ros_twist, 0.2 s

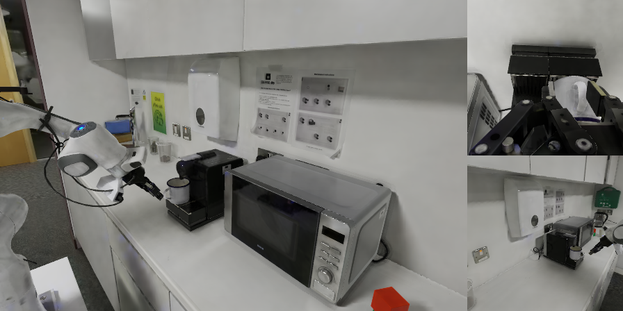R 439 12 151, 60 6 -80, -9 100 0, 39. Camera 97 -785 576, 63 71 -31, 75 -66 2

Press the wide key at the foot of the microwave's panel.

twist: {linear: {x: 0.006, y: -0.110, z: 0.017}, angular: {x: 0.00, y: 0.06, z: -0.10}}
gripper: {position: 0.038}
